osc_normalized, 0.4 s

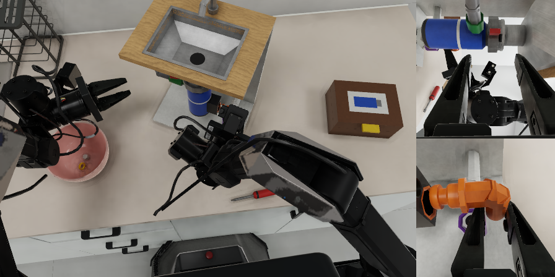R 401 -98 81, 80 -47 -37, -53 -84 -8, 17. L 452 150 193, 31 -95 -3, 2 -2 100, 37. Camera 54 20 763, 41 -6 -91, -14 -99 0

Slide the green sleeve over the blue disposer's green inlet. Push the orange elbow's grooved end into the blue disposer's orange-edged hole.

[0.007, -0.005, -0.008, -0.004, 0.000, 0.004, 0.95, 0.000, 0.000, 0.000, 0.000, 0.000, 0.000, 0.29]
